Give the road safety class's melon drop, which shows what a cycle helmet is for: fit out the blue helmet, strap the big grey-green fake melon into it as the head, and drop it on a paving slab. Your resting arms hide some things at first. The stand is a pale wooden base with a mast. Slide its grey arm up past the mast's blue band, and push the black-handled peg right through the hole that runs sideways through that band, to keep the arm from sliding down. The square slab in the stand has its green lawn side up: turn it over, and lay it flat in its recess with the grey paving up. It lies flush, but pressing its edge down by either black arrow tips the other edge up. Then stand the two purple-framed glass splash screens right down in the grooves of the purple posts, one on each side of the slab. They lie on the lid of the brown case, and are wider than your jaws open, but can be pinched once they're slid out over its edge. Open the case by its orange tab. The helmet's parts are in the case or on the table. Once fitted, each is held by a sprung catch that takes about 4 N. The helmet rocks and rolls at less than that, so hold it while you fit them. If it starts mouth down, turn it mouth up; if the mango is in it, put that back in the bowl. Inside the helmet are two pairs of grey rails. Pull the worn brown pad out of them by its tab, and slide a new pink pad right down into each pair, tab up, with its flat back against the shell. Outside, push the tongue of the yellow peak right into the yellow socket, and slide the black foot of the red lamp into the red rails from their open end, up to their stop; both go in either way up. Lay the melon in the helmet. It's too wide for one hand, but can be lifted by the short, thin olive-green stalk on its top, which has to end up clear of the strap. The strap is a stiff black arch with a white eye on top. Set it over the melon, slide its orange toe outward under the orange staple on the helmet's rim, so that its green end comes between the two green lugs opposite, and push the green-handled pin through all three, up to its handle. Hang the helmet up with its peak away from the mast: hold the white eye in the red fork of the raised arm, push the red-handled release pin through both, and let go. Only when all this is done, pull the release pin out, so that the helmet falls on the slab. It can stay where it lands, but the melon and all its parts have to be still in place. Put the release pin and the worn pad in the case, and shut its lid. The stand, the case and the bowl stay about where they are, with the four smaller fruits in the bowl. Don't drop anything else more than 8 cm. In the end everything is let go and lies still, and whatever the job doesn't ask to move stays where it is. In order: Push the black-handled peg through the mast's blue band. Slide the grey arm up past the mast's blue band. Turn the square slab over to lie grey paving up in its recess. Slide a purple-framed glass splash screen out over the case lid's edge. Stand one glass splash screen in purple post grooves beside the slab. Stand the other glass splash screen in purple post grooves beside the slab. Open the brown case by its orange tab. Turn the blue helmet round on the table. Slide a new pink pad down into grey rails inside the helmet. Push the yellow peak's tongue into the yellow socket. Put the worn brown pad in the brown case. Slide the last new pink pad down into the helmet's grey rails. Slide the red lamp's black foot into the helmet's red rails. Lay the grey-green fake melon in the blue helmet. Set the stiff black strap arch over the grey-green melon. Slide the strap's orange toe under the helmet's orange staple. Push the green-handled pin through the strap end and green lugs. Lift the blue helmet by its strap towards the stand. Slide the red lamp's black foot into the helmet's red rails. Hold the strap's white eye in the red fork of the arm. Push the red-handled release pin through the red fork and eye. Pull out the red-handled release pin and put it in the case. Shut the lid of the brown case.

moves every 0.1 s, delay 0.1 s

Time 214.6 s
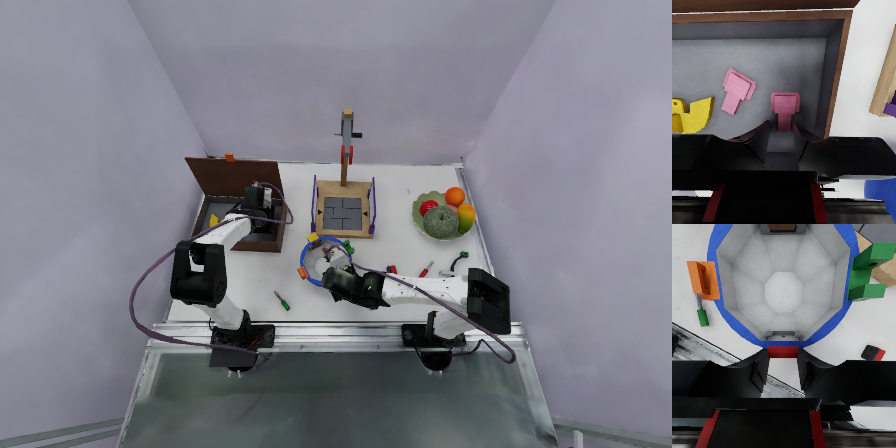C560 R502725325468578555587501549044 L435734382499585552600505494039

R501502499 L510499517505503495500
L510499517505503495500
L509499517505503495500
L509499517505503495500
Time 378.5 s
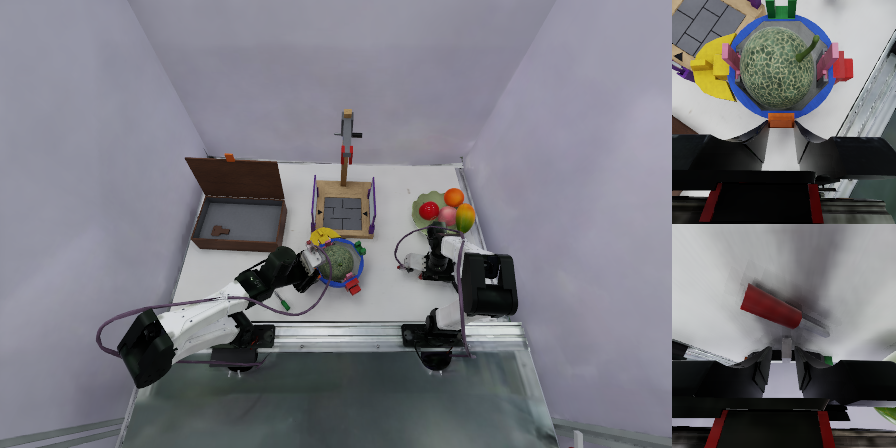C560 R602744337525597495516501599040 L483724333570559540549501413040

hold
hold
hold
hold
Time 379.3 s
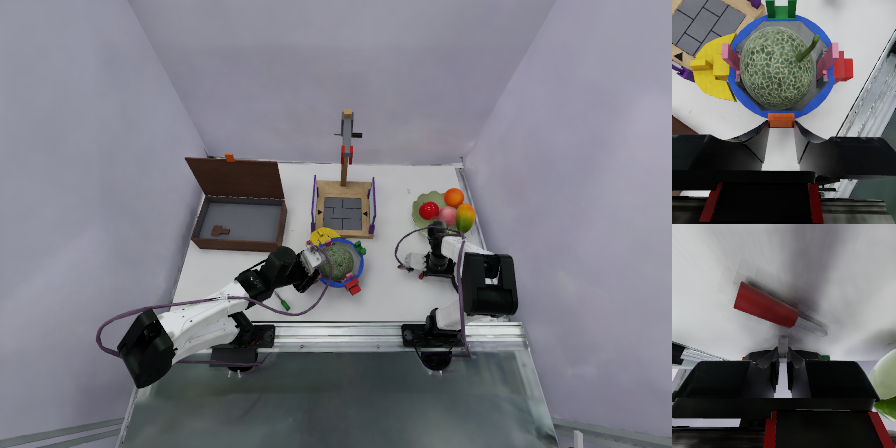C560 R603744338525597496516500599012 L483724333570559540549501413040

R499500500500500501489
R499500500500500501489
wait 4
R499476501
R498452501
R487433502504503505490
R477423504507505508490
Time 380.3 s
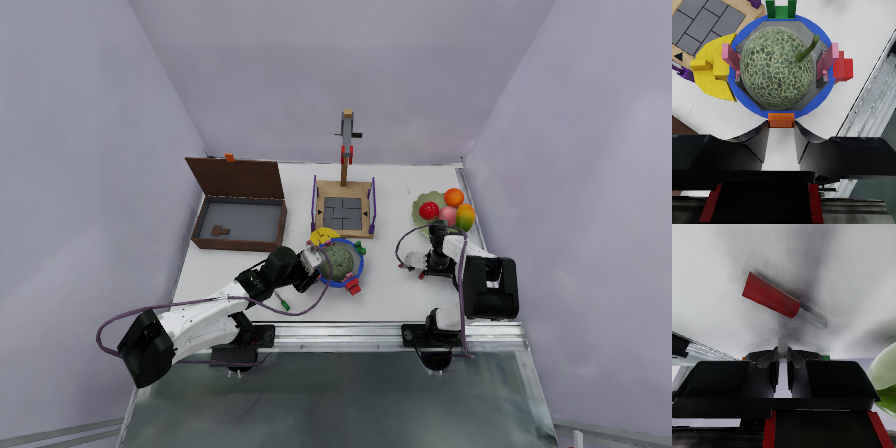C560 R602739339524597497516499599012 L483724333570559540549501413040

R464428497507508513490
R455435490505510517490
R450438488505511519490
R449437489506513520490
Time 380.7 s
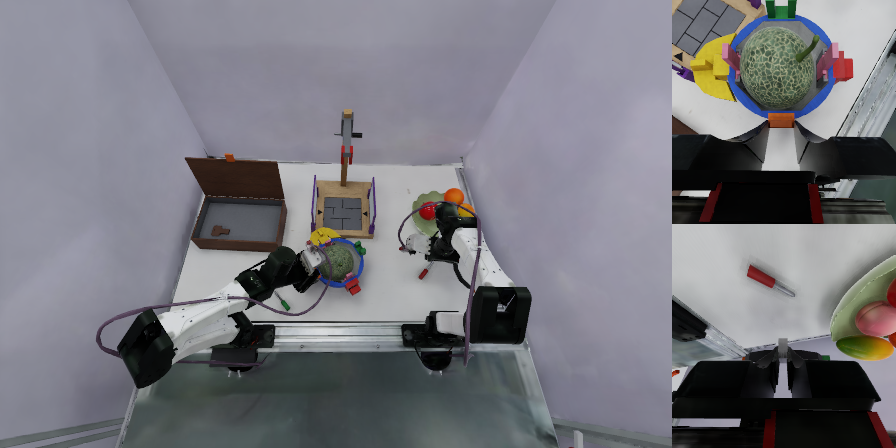C560 R594717342514599508520489597012 L483724333570559540549501413040

R449435490507514521490
R448435491507514521490
R448436491507514521490
R448436492508514522490
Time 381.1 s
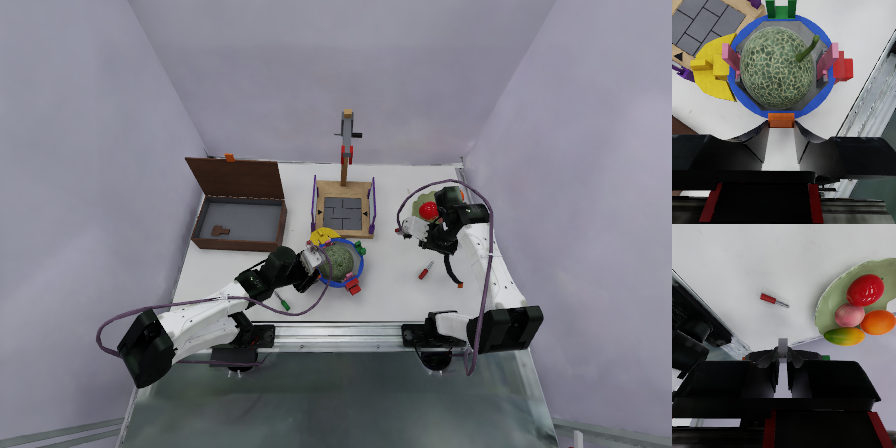C560 R580697343497598518530483594012 L483724333570559540549501413040

R449436492508515522490
R449437493508515522490
R448445495508515523490
R447455497507515523490
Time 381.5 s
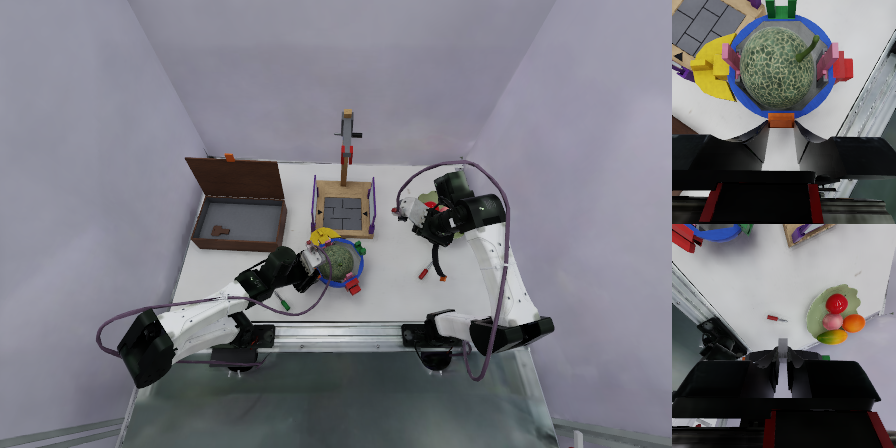C560 R566677343482593531542479588012 L483724333570559540549501413040

R447470499507516524490
R446478502509516524490
R459484506509514520490
R459489509512514520490
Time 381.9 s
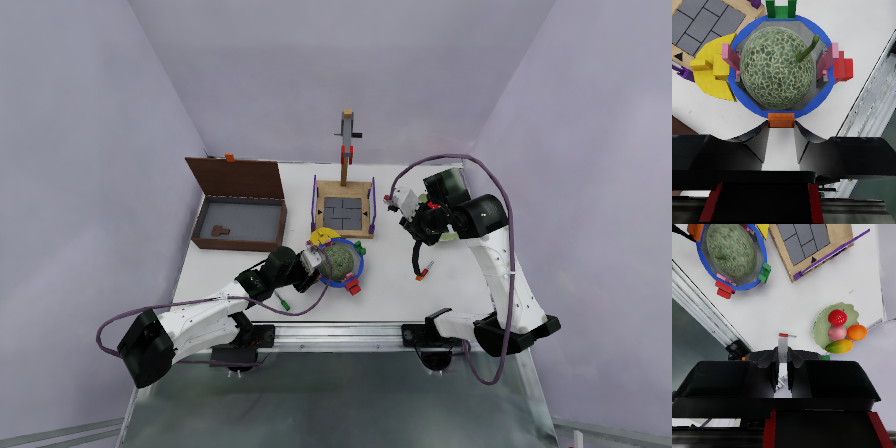C560 R552670341469587538553483583012 L483724333570559540549501413040

R458493513514515521490
R462495513513513518490
R458495516515513521490
R456494520517516523490
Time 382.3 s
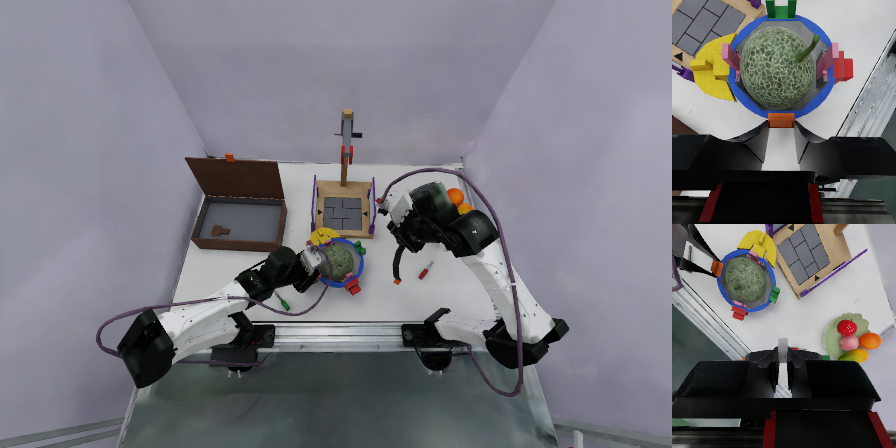C560 R542673340462581545561486578012 L483724333570559540549501413040

R459495518516514521490
R455494518517514523490
R453491521518516526490
R457490519517514524490
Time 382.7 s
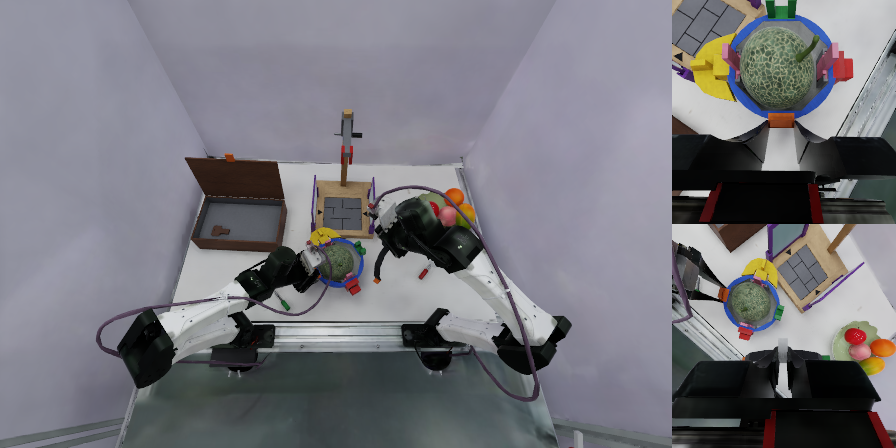C560 R532678341457572555569487571012 L483724333570559540549501413040

R455489518517515526490
R452486520518516528490
R457484518517515526490
R457484516516514527490
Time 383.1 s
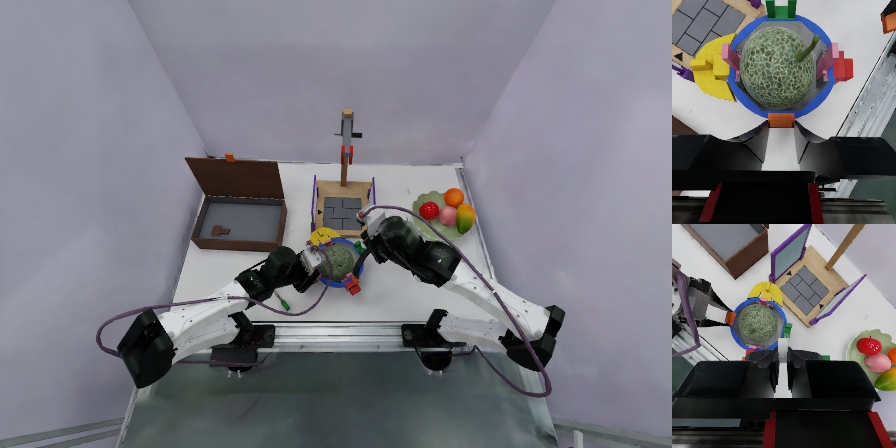C560 R521685342454561565576489565012 L483724333570559540549501413040

R459480517516515527490
R460484516515514526490
R467484513512512523490
R474484513511511521490
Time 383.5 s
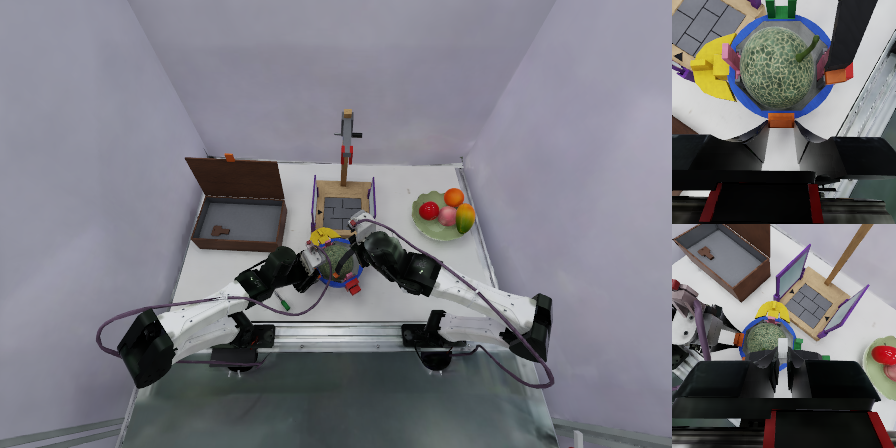C560 R511688344452547574581492558012 L483724333570559540549501413040

R479482511509509520490
R482483508508507518490
R485487506506506515490
R488489505505505513490
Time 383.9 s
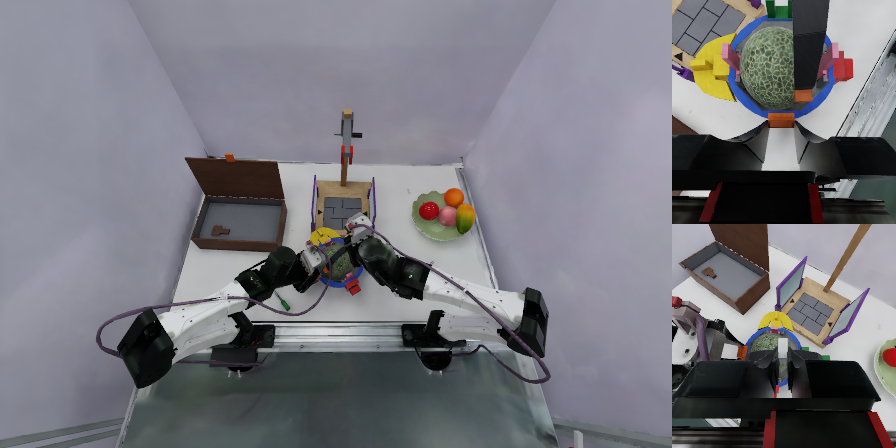C560 R507689346453539579585496552012 L483724333570559540549501413040

R490490504504504512490
R491492503504503510490
R491493502503503510490
R491493502503503510490
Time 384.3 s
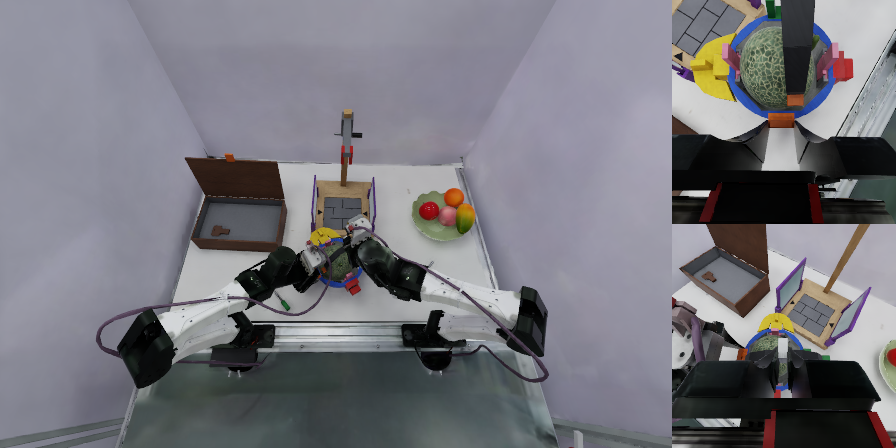C560 R507691347453537580586497551012 L483724333570559540549501413040

R492491502503503510490
R492489502503502509490
R492486502503502509490
R491485502503502509490
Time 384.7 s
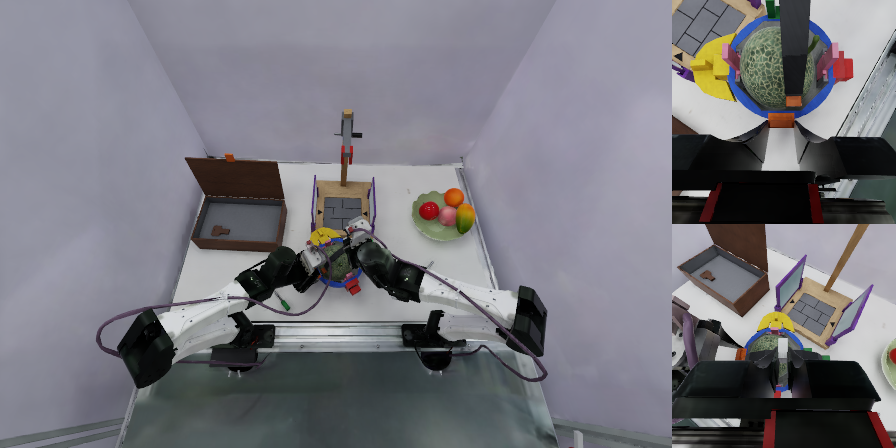C560 R507693347453537580586497551012 L483724333570559540549501413040

R492485502503502509490
R492486501503502509490
R493486501503502508490
R494489501502502507490
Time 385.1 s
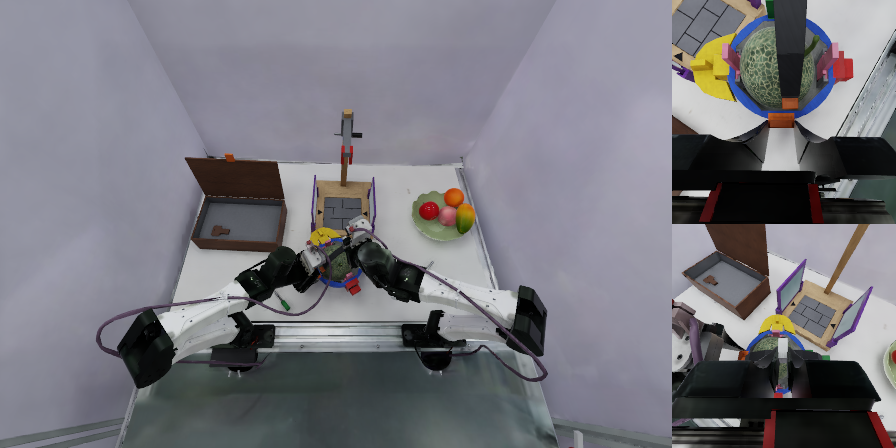C560 R505690347452534581586500551012 L483724333570559540549501413040

R497493501501502504490
R499497501
hold
hold
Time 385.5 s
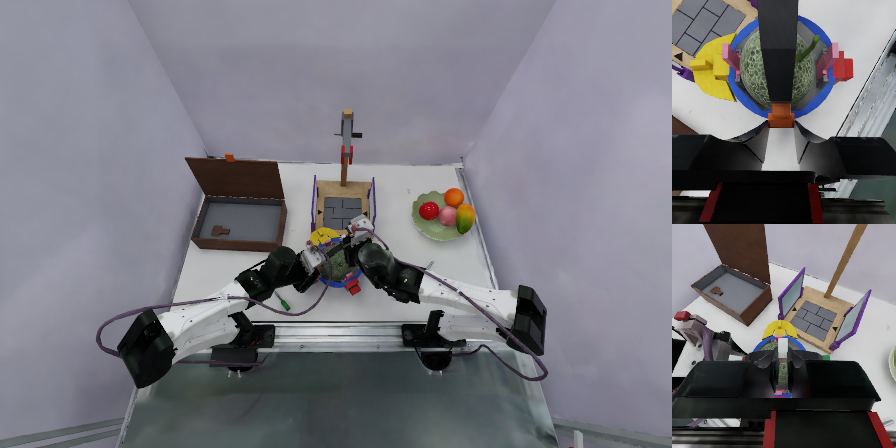C560 R505689347453531583587503549012 L483724333570559540549501413040

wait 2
R499501500
R499502500500499500490
R499504500
R499505500
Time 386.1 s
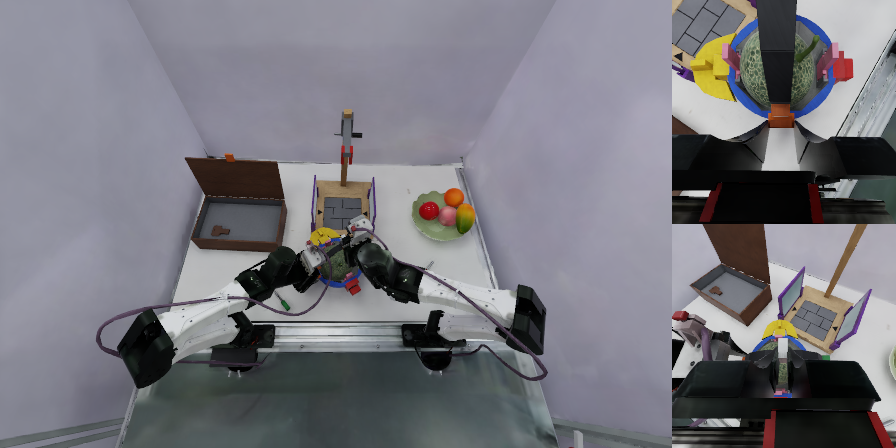C560 R504689348453531583587503549012 L483724333570559540549501413040

R499507500
R499509500
R499510500
R499509500
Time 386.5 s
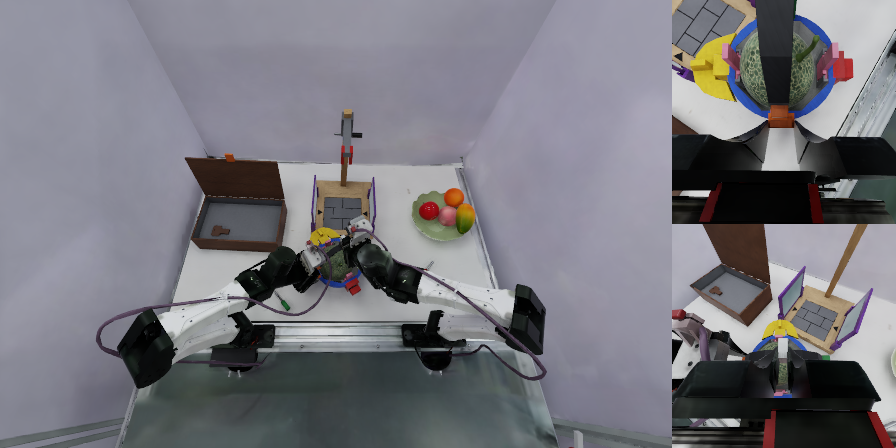C560 R504690348453531583587503549012 L483724333570559540549501413040

R500509500
R500509500
R499509500
R499509501
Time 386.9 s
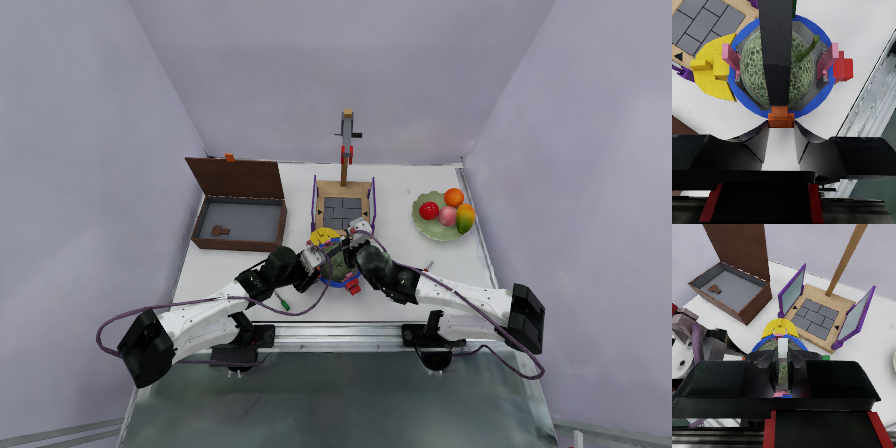C560 R504692348453531583587503549012 L483724333570559540549501413040

R499509501
R500508500
R500508500
R500508501
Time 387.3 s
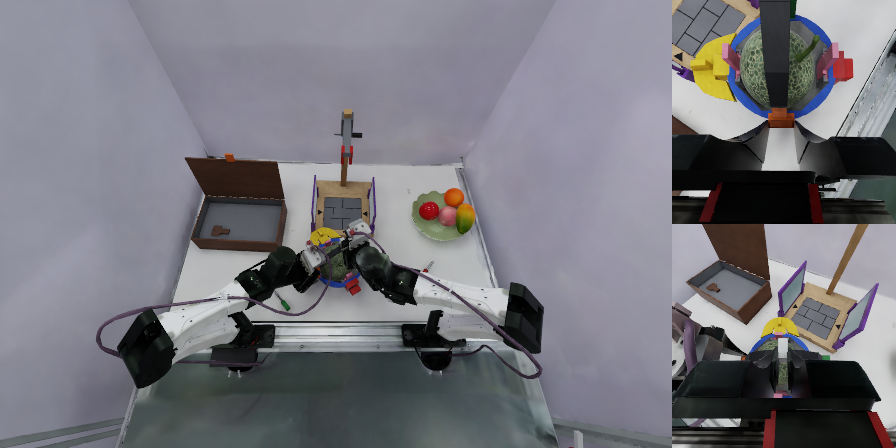C560 R504694348453531583587503549012 L483724333570559540549501413040

R500510501
R501511500499499499490
R501509500
R501505500
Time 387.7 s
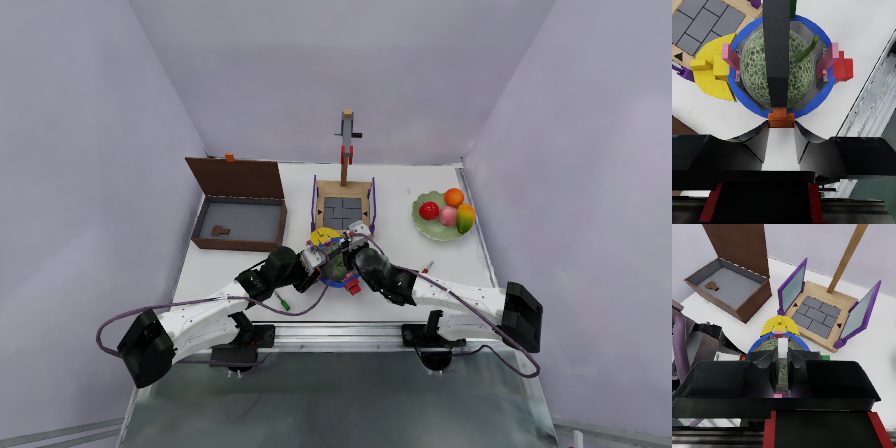C560 R504696348453531583587503549012 L483724333570559540549501413040

R501504500
R501504500
R501504500
R500504500
R500504500
R500503500
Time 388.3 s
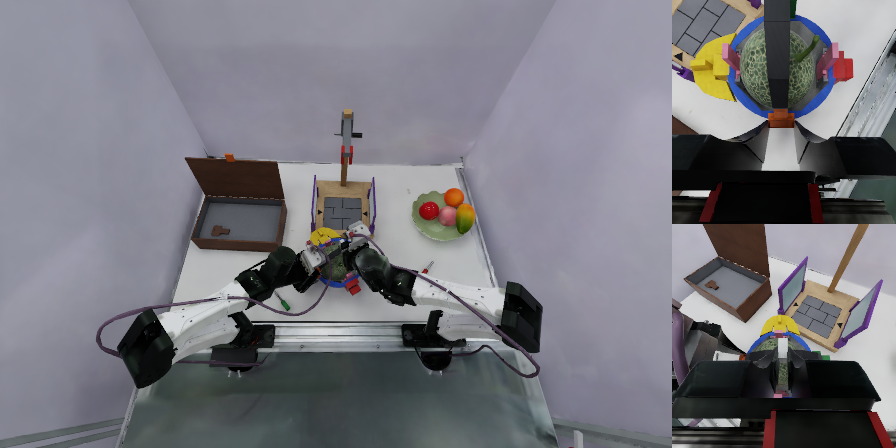C560 R504697348452531582587503549012 L483724333570559540549501413040

R500502500
hold
hold
hold
